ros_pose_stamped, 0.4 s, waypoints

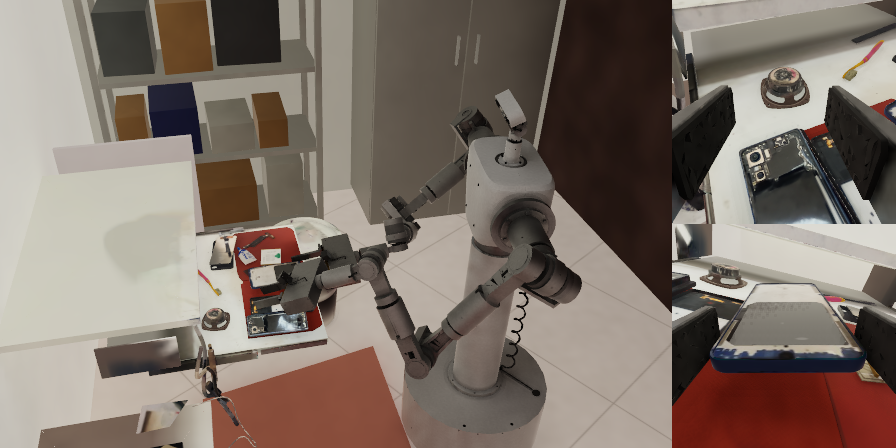R 621 84 54, 98 17 -10, 19 -96 22, 77. L 713 283 119, 87 -21 -44, -23 -97 0, 51. Base. Camera 569 1659 1295, -3 -82 -56, -100 4 0
right_pose: {position: {x: 0.6207, y: 0.0842, z: 0.0540}, orientation: {x: 0.728, y: 0.148, z: 0.669, w: 0.018}}
right_gripper: {position: 0.0767}
left_pose: {position: {x: 0.7125, y: 0.2826, z: 0.1194}, orientation: {x: 0.843, y: -0.098, z: 0.526, w: 0.062}}
left_gripper: {position: 0.0508}
base: {forward: 0.0000, left: 0.0000, turn_left: 0.000}

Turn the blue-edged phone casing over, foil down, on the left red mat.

right_pose: {position: {x: 0.6207, y: 0.0842, z: 0.0760}, orientation: {x: 0.642, y: 0.366, z: 0.633, w: 0.231}}
right_gripper: {position: 0.0695}
left_pose: {position: {x: 0.7130, y: 0.2830, z: 0.1189}, orientation: {x: 0.842, y: -0.096, z: 0.527, w: 0.059}}
left_gripper: {position: 0.0489}
base: {forward: -0.0002, left: -0.0001, turn_left: 0.000}
